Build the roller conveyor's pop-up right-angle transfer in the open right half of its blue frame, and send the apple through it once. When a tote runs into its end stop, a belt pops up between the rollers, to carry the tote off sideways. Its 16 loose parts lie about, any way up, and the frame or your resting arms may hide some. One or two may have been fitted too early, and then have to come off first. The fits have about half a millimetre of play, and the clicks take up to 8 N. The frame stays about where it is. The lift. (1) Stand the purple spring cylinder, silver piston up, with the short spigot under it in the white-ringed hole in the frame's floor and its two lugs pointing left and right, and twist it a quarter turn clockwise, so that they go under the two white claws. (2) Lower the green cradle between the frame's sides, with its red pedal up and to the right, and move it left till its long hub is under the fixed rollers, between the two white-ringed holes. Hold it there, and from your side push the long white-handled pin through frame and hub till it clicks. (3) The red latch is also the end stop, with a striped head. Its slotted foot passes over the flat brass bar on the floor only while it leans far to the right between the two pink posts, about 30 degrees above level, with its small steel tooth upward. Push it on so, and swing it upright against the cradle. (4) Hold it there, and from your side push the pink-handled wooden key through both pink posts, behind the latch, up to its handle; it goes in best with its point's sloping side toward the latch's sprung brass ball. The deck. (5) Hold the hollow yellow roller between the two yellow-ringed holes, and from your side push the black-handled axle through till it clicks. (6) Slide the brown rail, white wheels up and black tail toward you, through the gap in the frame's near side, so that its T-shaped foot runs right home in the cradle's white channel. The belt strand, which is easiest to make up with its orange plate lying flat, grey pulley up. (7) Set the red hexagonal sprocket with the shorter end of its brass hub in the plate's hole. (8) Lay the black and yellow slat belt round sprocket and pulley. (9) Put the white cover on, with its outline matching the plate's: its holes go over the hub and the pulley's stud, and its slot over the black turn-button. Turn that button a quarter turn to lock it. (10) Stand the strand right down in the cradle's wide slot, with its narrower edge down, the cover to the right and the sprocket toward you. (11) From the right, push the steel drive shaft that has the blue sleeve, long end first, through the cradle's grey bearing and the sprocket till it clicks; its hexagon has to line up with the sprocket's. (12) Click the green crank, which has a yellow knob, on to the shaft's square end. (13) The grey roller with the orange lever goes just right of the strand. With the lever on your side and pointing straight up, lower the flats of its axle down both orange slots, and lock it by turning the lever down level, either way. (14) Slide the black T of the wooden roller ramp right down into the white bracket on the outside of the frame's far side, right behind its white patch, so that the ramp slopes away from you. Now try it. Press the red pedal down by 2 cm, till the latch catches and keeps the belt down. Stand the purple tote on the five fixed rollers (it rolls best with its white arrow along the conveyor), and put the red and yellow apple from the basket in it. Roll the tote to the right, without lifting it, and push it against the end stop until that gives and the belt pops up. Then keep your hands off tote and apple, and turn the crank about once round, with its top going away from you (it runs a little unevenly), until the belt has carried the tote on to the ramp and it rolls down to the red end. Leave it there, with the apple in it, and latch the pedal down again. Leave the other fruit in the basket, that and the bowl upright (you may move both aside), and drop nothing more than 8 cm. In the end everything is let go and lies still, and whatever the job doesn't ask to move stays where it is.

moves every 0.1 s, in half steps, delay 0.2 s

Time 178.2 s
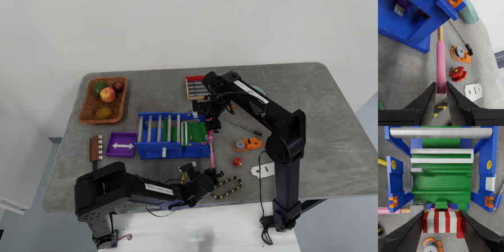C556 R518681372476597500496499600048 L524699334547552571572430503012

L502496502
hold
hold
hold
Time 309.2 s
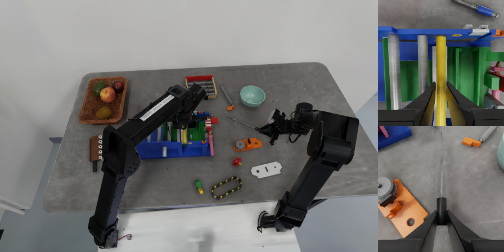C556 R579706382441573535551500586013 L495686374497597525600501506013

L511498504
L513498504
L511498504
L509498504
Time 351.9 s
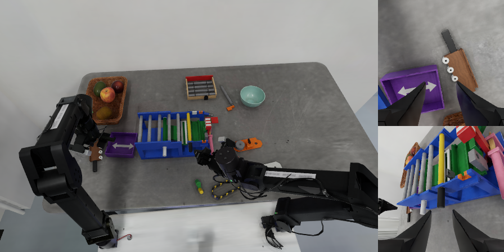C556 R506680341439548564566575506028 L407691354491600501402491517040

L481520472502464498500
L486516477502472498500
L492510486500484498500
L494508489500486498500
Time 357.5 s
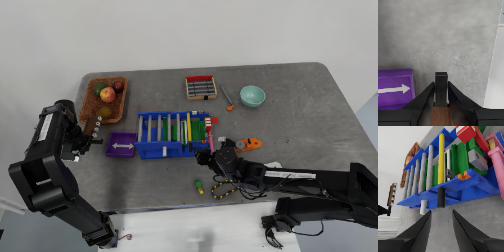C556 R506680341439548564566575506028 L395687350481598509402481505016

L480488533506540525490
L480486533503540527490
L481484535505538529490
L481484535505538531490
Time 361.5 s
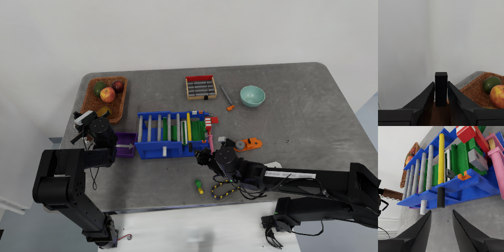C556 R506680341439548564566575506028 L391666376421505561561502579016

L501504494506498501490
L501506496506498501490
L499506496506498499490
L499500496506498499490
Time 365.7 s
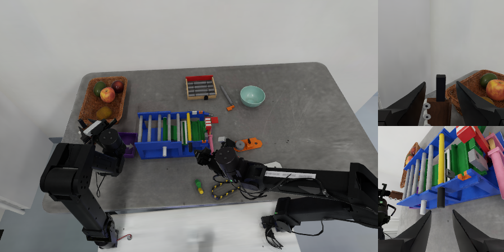C556 R506680341439548564566575506028 L397669371420501560560498580040

L473442581497520473500
L469474582494522464500
L470492574495520460500
L482504543497512473500
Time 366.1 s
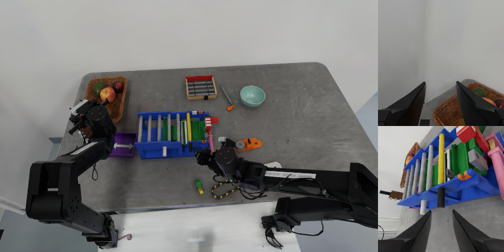C556 R506680341439548564566575506028 L393653382425508565565490576040

L482506533499510471500
L475502536500510464500
L469496535502508456500
L475506528498508455500
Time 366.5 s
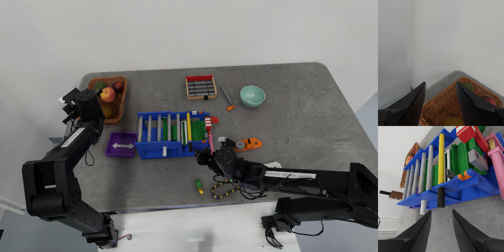C556 R506680341439548564566575506028 L388653391434524571568479571040

L487508518497504469500
L488508512499502469500
L486506512500502467500
L482500507501500474500
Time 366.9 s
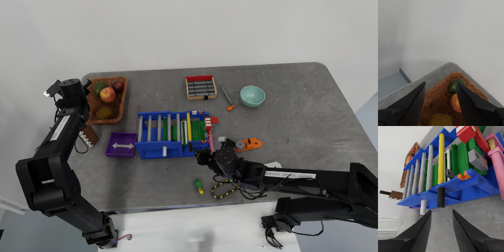C556 R506680341439548564566575506028 L384654395444540572563464569040

L489502504501498474500
L489502504501498472500
L485502503501498472500
L486502499499496469500
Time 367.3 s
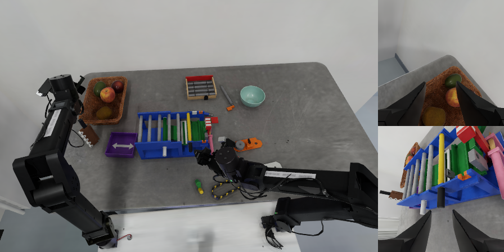C556 R506680341439548564566575506028 L382655396451550572556454569040

L488502498500496467500
L490502498501496470500
L496500501501498482500
L500498502501498494500
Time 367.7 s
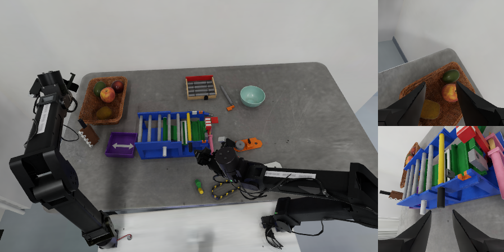C556 R506680341439548564566575506028 L379655396460559570544445571040

L499494504
L497494504
L497492504
L497492504
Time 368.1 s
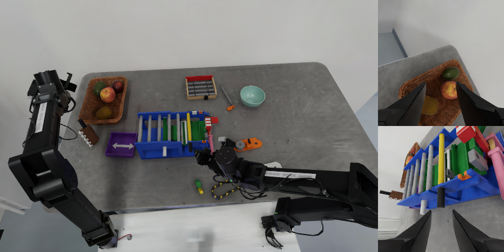C556 R506680341439548564566575506028 L379656395463561570541443571040

L497494504
L498496502
hold
hold
hold
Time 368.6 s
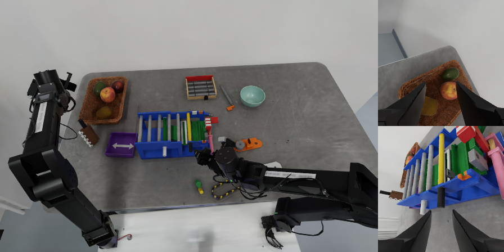C556 R506680341439548564566575506028 L379656396462561570541443571040

L494500497499498484500
L491502492498494467500
L491508482496492457500
L496514477494492454500
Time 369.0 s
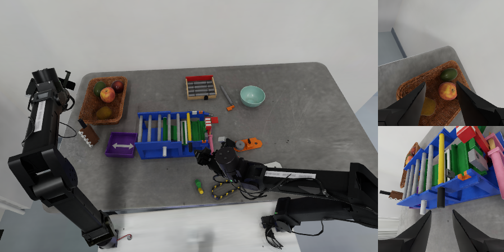C556 R506680341439548564566575506028 L378654396464562570537440571040

L500512476494490452500
L501508474496490453500
L503508472496488455500
L503506470494488454500
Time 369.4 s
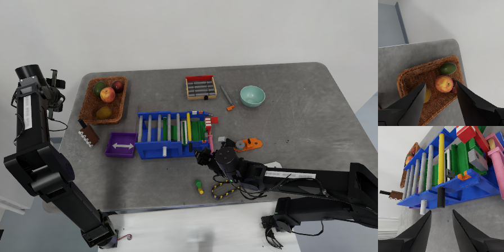C556 R506680341439548564566575506028 L376654393478571567515434574040

L507504471494486454500
L508502469494486454500
L510502467494486454500
L510500467494486454500
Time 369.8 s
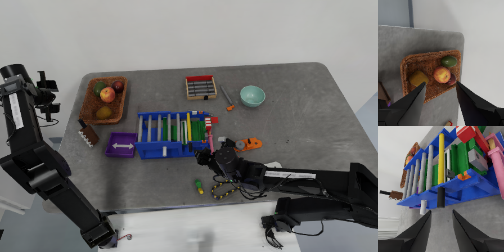C556 R506680341439548564566575506028 L375654389491576565491435575040

L512498468494484454500
L514496468494484454500
L514496468494484454500
L514494468494482454500
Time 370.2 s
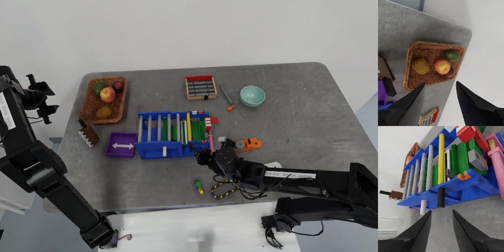C556 R506680341439548564566575506028 L376652384504578563467442575040

L514494468494482454500
L516492468494482454500
L516494468494482454500
L518494469492482454500
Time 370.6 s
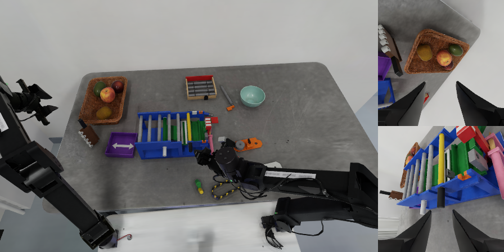C556 R506680341439548564566575506028 L377650379517577562445455571040

L517498471492482454500
L517502471492482454500
L522528467490484454500
L526550466486486455500
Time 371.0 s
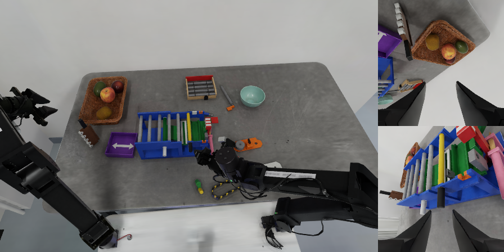C556 R506680341439548564566575506028 L378649374528573562428473564040

L520540477489490470500
L519530485495496483500
L519528485498498489500
L519530485496498489500
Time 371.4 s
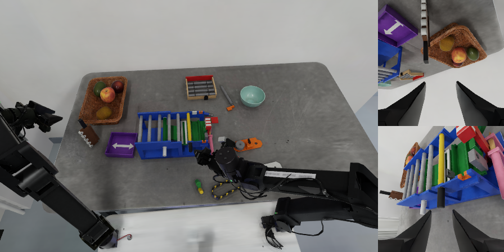C556 R506680341439548564566575506028 L381656369538570560420493559040

L517526487496498491500
L514520488497500491500
L512516490497500491500
L512516490497500491500
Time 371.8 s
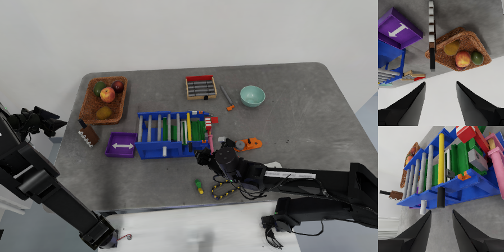C556 R506680341439548564566575506028 L383661367540570559419496559040

L512514490497500493500
L512514490497500493500
L512514490497500493500
L512510492497500493500
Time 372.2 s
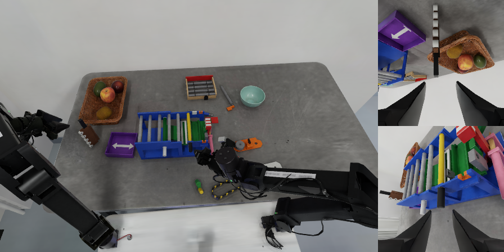C556 R506680341439548564566575506028 L384664367541570558419499559040

L509504494
L509500494
L509500494
L509502494
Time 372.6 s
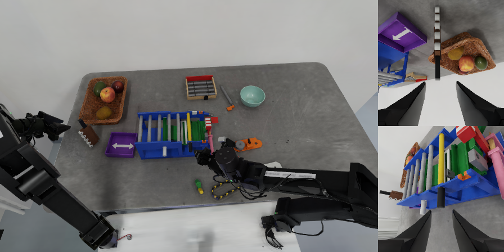C556 R506680341439548564566575506028 L385665366542570558419499559040

L507500495
L505500497
hold
hold
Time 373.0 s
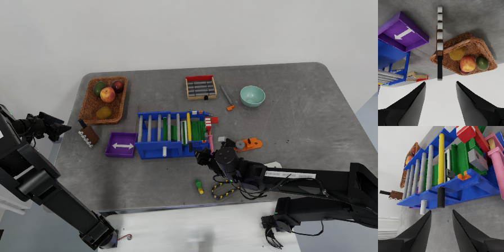C556 R506680341439548564566575506028 L386666366543570557419501559040

hold
L508512512500500500494
L516524523502500502494
L523530533
L516528533
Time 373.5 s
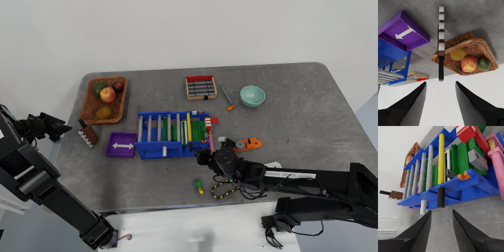C556 R506680341439548564566575506028 L387667366544570557419502559036

L508520524499500504500
L503516517
L505518515
L505520515
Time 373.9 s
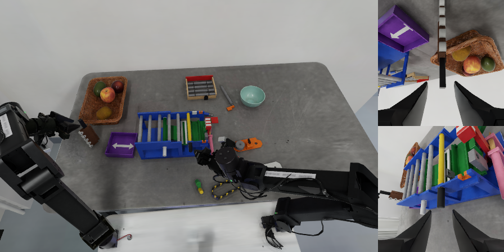C556 R506680341439548564566575506028 L390671371544569557420501560035

L503520515
L502516513
L504514511
L504514511
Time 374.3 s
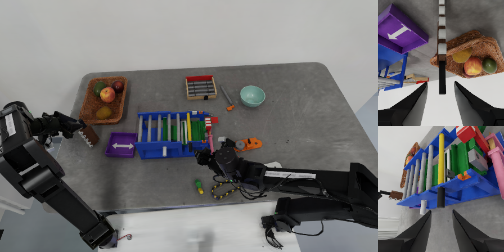C556 R506680341439548564566575506028 L392674373544570557420501560035

L504516513
L500512510
L499508506
L498506502
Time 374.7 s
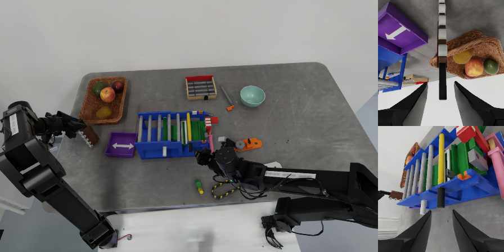C556 R506680341439548564566575506028 L393676375544570557420501560035

L498504502
L498504502
L497504504
L498502502
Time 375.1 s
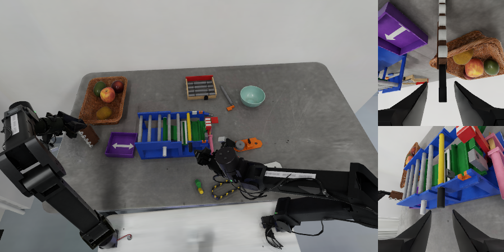C556 R506680341439548564566575506028 L393676375543570557420501560035

hold
hold
L500500500500500500466
L500500500500500500466
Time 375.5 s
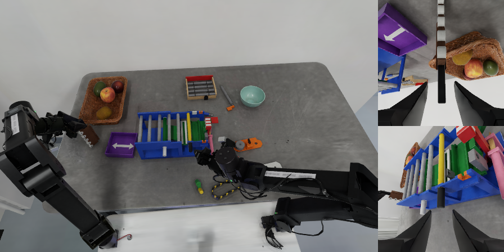C556 R506680341439548564566575506028 L393676375543570557420500560035

L500500500500500500480
L500500500500500500492
L500500500500500500492
L500500500500500500492
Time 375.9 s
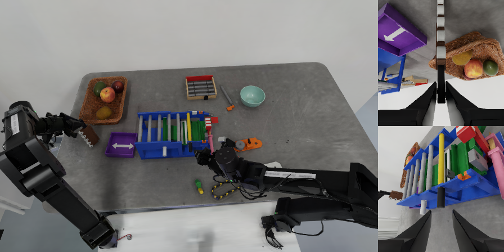C556 R506680341439548564566575506028 L393676375543570557420500560010

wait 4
R529478483501502496500 L500476500
R561458466501504492500 L500452500
R575466491503508482500 L479442492499496506492
R573484523503510472500 L458448482496492511492
R565492536505508470500 L449458479494490513492
R561490535505504472500 L448462472491492515492
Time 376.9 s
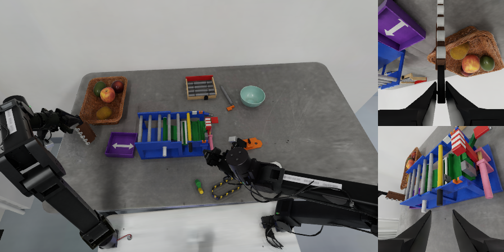C556 R514673338442548566568573506028 L392670375541571557419500559010

R559490535503502472500 L448464464489492514492
R558488537503502472500 L442462459489490516492
R563488534501502472500 L462466461486496520492
R565488532499502471500 L486470467482502521492
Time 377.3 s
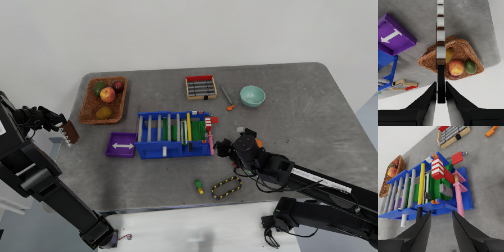C556 R526672346456556570580560503028 L381663371531577556416495553010

R566488530499502471500 L497472469480504521492
R567488524497502473500 L518478479482510519492
R571488521497502473500 L537486488483516517492
R572488519496500475500 L548488494483520515492
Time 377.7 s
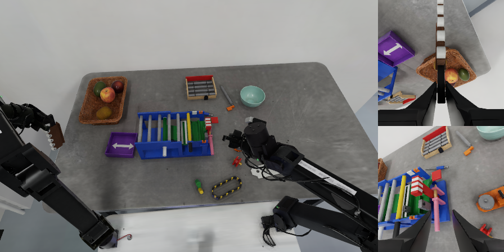C556 R541670354470564571590543499028 L376656364518587547416489553010

R571486513494500477500 L553488497487522516492
R572484509492500478500 L555492498487522518492
R572484505492500478500 L557494502487522516492
R571486499490498478500 L557498500487522516492
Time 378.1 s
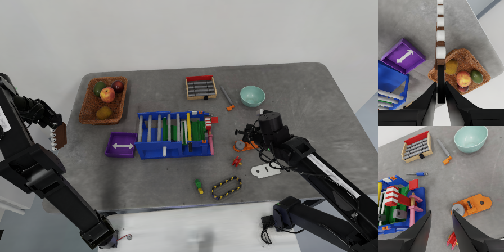C556 R555668357483569570596529494028 L385655364515592536425487565010

R570484492489498480500 L557498498489524516492
R571484490489498482500 L560496497491524517492
R570482484489498484500 L558496494491524515492
R569482480489498484500 L556498492491524517492
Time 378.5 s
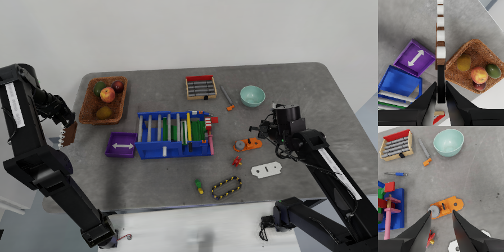C556 R570665358494575565598516491028 L397654365511596527437486576010

R565480477488498486500 L554500492491524517492
R562480471488498488500 L555498490491524517492
R561478464488498490500 L553498487493524517492
R558478462488498490500 L551498485493524517491
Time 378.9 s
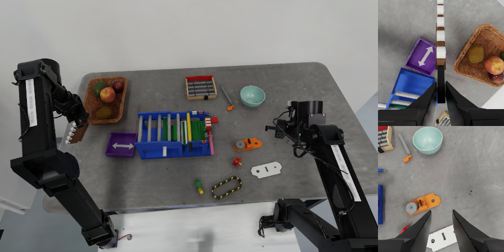C556 R584662354503580560599505488028 L409654365506598521451485586010

R531486477493496495500 L556496484493528519492
R506494491496494499500 L562498481494530521492
R494496499 L546498484495522515492
R496494501 L544496482497524518492
